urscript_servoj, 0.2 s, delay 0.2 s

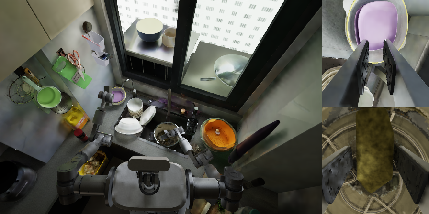R joints 136 -96 -125 -37 22 59 -2, 555 -99 42, 30 16 -94, 46 -89 -1, 47. L joints -134 -93 103 -72 2 83 -105, 783 402 384, 55 2 -83, 83 3 55, 15. Camera -113 -35 1638, 54 -1 -84, 2 -100 2
servoj([2.3671, -1.6684, -2.1785, -0.6397, 0.3853, 1.0379, -0.0415]) # right
rq_move(127) # right
servoj([-2.3385, -1.6289, 1.7908, -1.2504, 0.0380, 1.4446, -1.8379]) # left
rq_move(215) # left

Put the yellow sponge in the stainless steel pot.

servoj([2.3668, -1.6670, -2.1778, -0.6466, 0.3842, 1.0442, -0.0384]) # right
rq_move(103) # right
rq_move(220) # left
